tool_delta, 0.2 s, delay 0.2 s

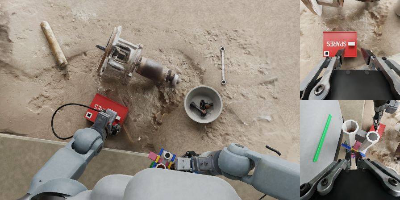R 83 1252 23, -55 83 -3, -5 1 100, 11. L -151 1418 214, 19 91 38, 90 0 -44, 49. Camera 1551, 0 98 21, 100 0 0

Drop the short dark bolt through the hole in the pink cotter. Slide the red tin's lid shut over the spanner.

R501500501500501500489 L500500500500500500501
